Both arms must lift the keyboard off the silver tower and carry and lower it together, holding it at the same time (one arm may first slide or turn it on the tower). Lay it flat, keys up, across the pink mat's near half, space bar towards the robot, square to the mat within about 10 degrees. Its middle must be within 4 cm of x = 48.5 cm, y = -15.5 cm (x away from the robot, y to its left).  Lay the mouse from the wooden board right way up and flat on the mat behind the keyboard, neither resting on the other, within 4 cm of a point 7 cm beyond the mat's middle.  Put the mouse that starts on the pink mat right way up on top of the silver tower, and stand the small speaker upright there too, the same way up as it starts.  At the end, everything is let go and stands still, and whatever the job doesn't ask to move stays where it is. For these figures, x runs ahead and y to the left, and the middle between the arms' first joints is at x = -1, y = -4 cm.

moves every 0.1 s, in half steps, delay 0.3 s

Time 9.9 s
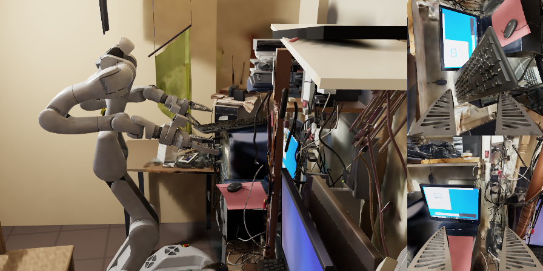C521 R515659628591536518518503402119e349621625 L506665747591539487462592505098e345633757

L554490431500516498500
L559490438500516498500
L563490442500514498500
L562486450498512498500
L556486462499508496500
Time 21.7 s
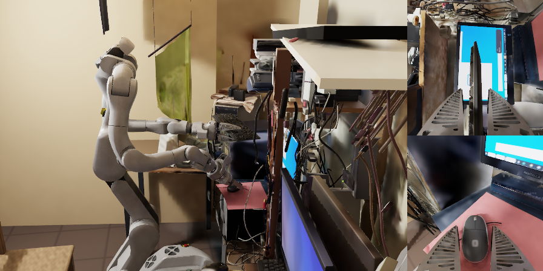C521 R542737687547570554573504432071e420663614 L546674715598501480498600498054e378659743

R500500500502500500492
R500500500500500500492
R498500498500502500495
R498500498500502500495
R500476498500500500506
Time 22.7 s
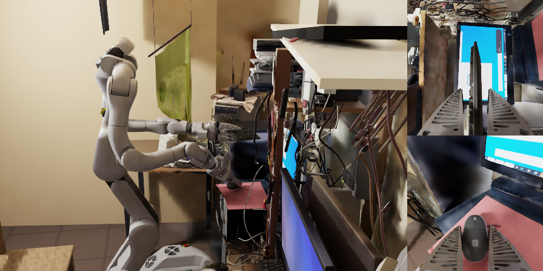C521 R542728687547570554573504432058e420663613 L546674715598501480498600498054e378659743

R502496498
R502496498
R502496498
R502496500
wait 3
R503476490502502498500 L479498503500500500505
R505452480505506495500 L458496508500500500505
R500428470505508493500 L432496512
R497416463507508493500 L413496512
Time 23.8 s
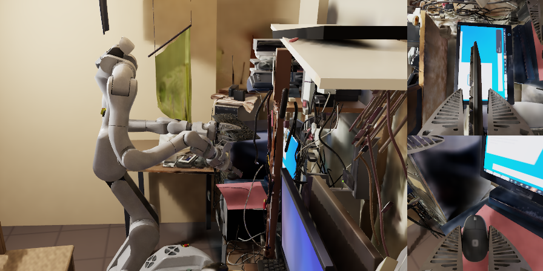C521 R543717687548569555573504432058e420662612 L545674715598501480498600498056e375657744

R500406460507508491500 L412500520
R496406461507508491500 L419502531500500502500
R496406461507508491500 L429502542500496500500
R498404461507510491500 L435502547500496500500
R501402478509508491500 L442502552500496500500
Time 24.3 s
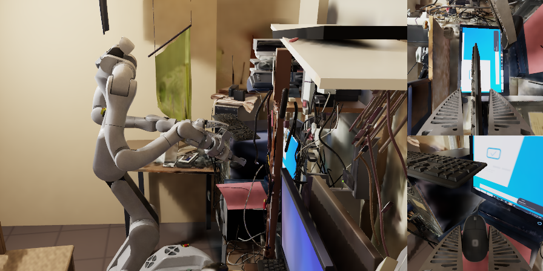C521 R545697678556562555568503427058e417662610 L529672721598501482498600499058e362651746

R507400495509506491500 L448500553500496500500
R518412527509504493500 L454500554500496500500
R529420553507502495500 L456500552498496500500
R527440565506500499500 L468500542
R528452559 L477502533498498500500e487478522
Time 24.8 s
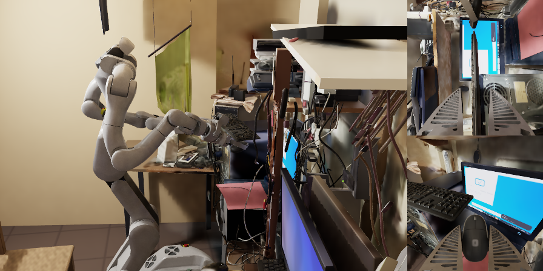C521 R546671673565553555563503422058e419662612 L513672738599501488499600501058e348640749

R523470554502498500500 L484502526
R519480547 L488502529
R523480550500498502500 L491502533500498500500
R528476555e589476483 L491502533
R539470568500500500500e585476516 L494502544498498500500
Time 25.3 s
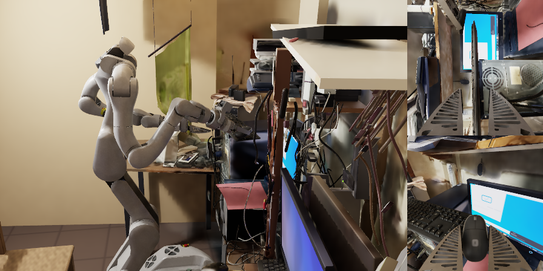C521 R551660689564549559564507424058e434662619 L508672749600501490499600501058e344634754

R545462583 L495502550
R545464595504500499500 L499500550496498499500
R540472601505500497500 L503498549
R543484595505506495500e530484541 L506498545496498499500
R541492595505508493500e521486533 L506498543
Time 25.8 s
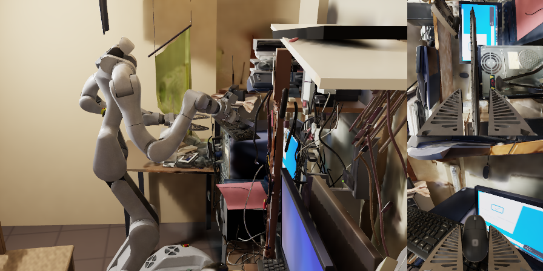C521 R558655708562550560565509425058e450657622 L506673761600501493499600501058e344632758

R544504587503512490500 L506500539
R542512585502514488500 L507502537498500502500
R538518586504514488500 L507500533
R538520584503514490500 L508498531
R536528576501512496500 L506500529498500500500
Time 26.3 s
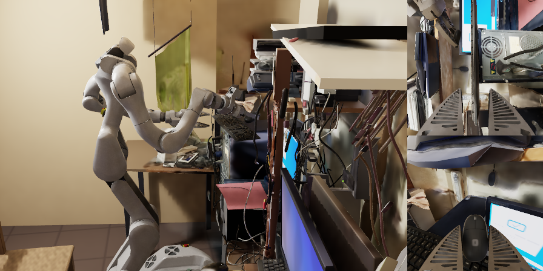C521 R568656731570545556560506420058e455654635 L507673774600502495498600500058e346631762

R532532569496510501500 L506500525
R522546544490506513500 L505500521
R513554524485502522500 L506498517496500499500
R509544507489502519500 L505498511
R505526505495502509500 L503498507
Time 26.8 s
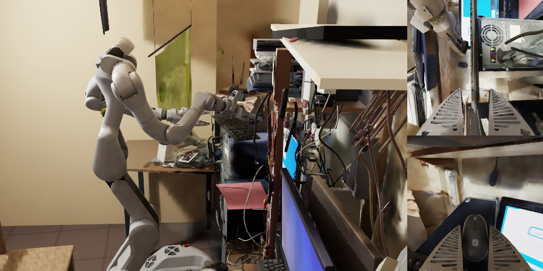C521 R575665748574546549553504415058e456649648 L508673782600502496498600500058e348631766

R502520500
R502516498 L502498500
R502508498
R502504498 L502498498
R500504498 L503498496
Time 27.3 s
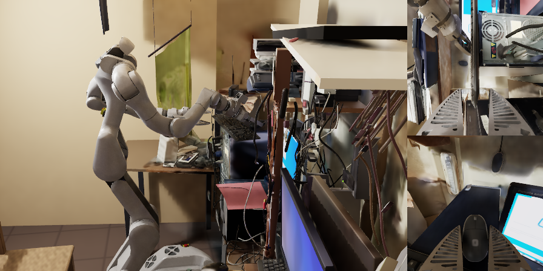C521 R576672749570555545552504415058e459645655 L508673784600502497498600499058e348631767

R500504498 L503496496
R500504498
R500504498
R500504498
hold
hold
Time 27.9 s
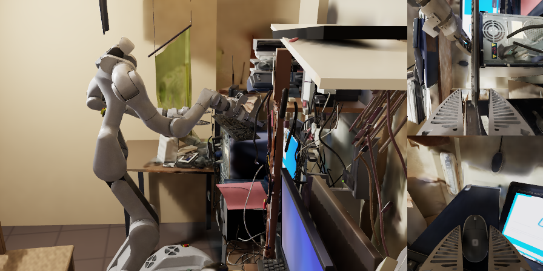C521 R577673749570555545552505415058e459645655 L508673784600502496498600499058e348631767

R500504500498500502522
R500504500498500502522
R500498500500500500514
R500496500
hold
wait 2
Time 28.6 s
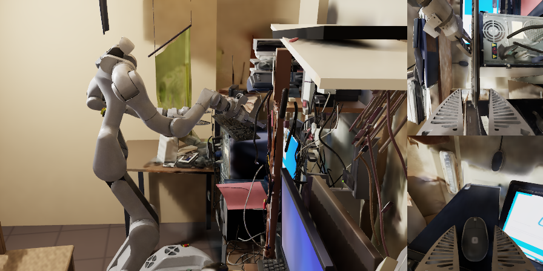C521 R577673748570556545552504415079e458645654 L509673784600502496498600499058e349631767

R491478495506500489500
R481456489513500478500
R456452465514500476500
R439454447513498480500
R427474429505500491500
R425494420
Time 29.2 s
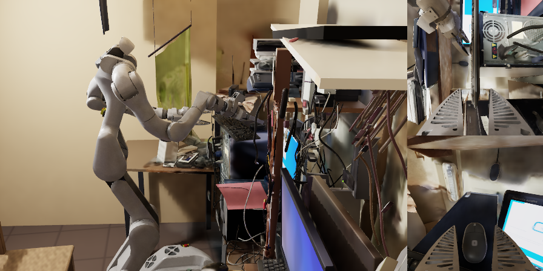C521 R573665746576544548552503415079e453651647 L509673784600502496498600499058e349631767

R423500418503500505495
R423500416507502507495
R423500420520504513492e399524455
R422498426534506517492
R420500438546508521492
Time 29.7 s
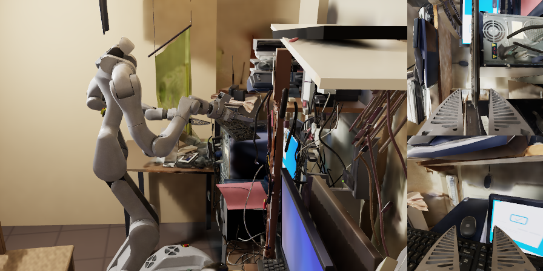C521 R556658727578538550551507415074e436660632 L509673784600502496498600499058e349631767

R423498442549510521493
R427498443551512522500
R430498441551512522500
R437502444551512522500
R443506445551512522500
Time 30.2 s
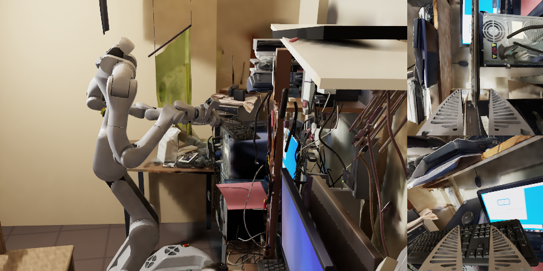C521 R538655711577529557541546421060e407661622 L509673784600502496498600499058e349631767

R466522453551514522500
R488536460551514522500
R509550467551516522500e451472547
R521554469549516521500e470480556
R525556469551516522500
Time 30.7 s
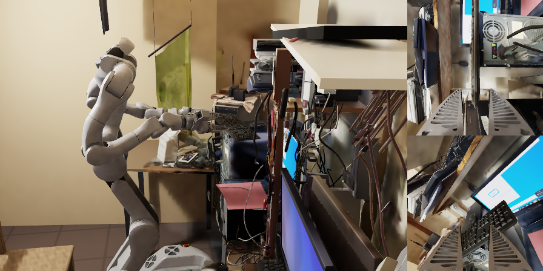C521 R528657700579516560522583449060e381653621 L509673784600502496498600499058e349631767

R527554469549518521500
R524548473544516518500
R522540477538514516500
R515528482527510510500
R512518486517506507500
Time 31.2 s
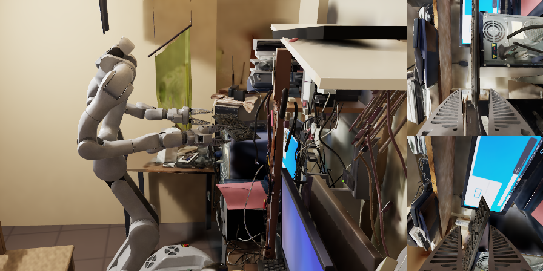C521 R533670694584506554501599488060e376650631 L509673784600502496498600499058e349631767

R509506491510504501500
R507498497
R504496499
R502494498
R502494498
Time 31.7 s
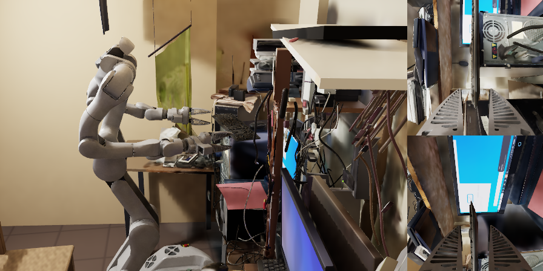C521 R535675692586503550495600502060e377649636 L509673784600502496498600499058e349631767

R502496498
hold
hold
hold
hold
R509500505 L510502499
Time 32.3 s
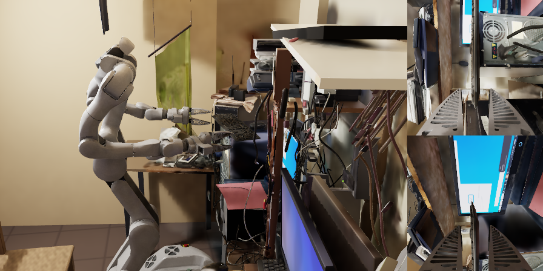C521 R535674692587503550496600502060e378650636 L509673784600502496498600499058e349632767

R519502509 L522502499
R532504517 L536504501
R539504524 L546504505
R542502528e544522502 L550502505
R545502527e545522498 L550502505
R528504516498498500492 L532500505502498500492
R509500509498498500492 L511500506502498500492
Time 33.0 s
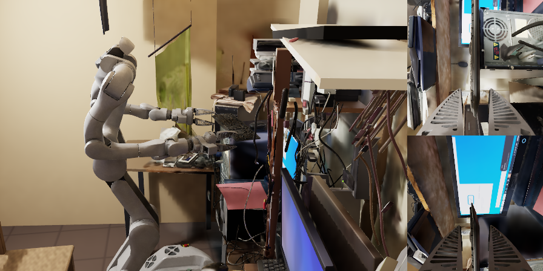C521 R543674696587502550496600503060e383652638 L517674783600502495498600498058e354635769

R497502506500500502484 L501502504502498500484
R497502506500500502484 L500502502502498500484
R497502504500498502484 L500502502502500500484
R495504503500498500484 L500502502500500500484
R497502504500500500484 L500502502500500500484
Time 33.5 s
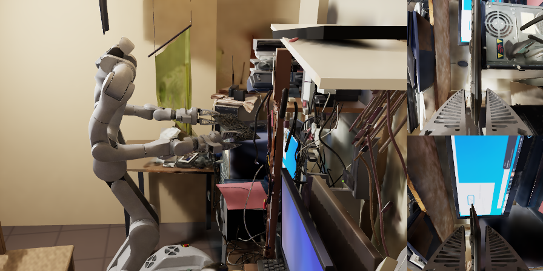C521 R547674697587503550496600502035e388655638 L521673783600502496498600498036e358638770

R500502500500500500486 L500500500500500500485
R500500500500500500492 L500498500500500500486
R498500500500500500492 L500498500500500500492
R500500500500500500492 L500500500500500500492
R500486500 L500484500500500500492
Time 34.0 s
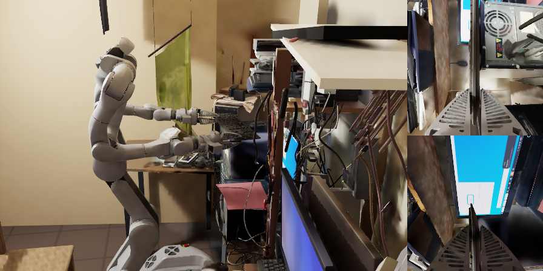C521 R547675698587503550495600502022e388655638 L521674784600502496498600499021e357638770

R500470500 L500470500
R500446502 L500450500
R500434502 L498438502
R497454504 L498458502
R497482504e499502490 L498488502
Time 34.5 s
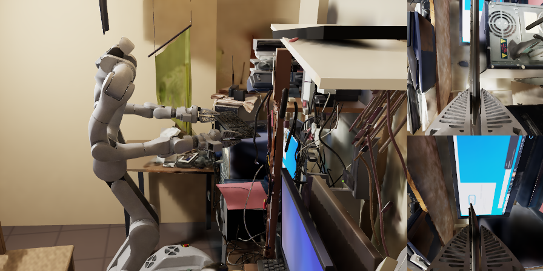C521 R547670697587504550495600501021e387654638 L521668783600502496498600499021e357637770

R497498504e501504490
R499496504
R501496504
R499496504
R500496502
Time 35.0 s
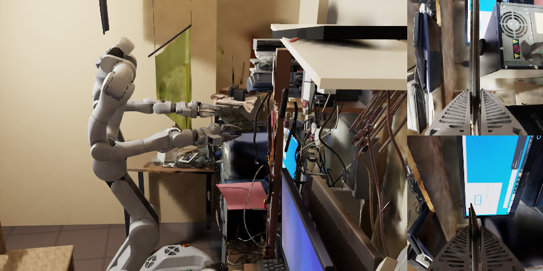C521 R546665697587503550495600502021e387654637 L521663783600502496498600499021e355636770

R500496502
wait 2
R501498478 L507500479
R502498456500502500490 L512500457500502500490
R505500426498506500490 L522500428502506500490
R505500406500508500490 L529500411502508500490
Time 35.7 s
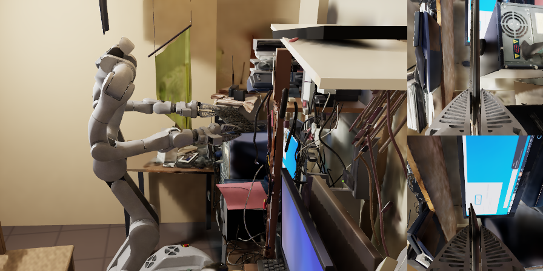C521 R547664696587503550495600502021e386654636 L521663782600502496498600498021e356636769

R505500398500508500490 L530498403502508500490
R505500398498506500490 L528496403502508500490
R506498400498506500490 L528496403502508498490
R506500400498506498490 L528498403502506498490
R506502400 L524498402
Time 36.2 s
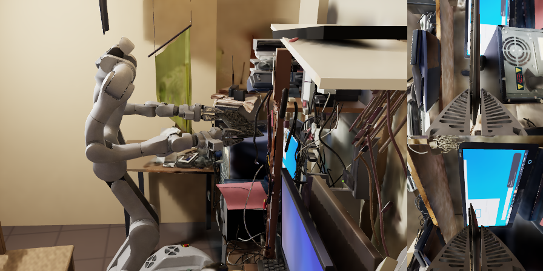C521 R548664674589503545495600503021e385655629 L527663761600502491497600498021e359641765

R506504400498504500490 L522498402502504500490
R506504402 L522500404e528528474
R506506400 L522500402502504500490e530528472
R508506402498502500490e514502460 L522500404
R508506402e515502464 L522500404
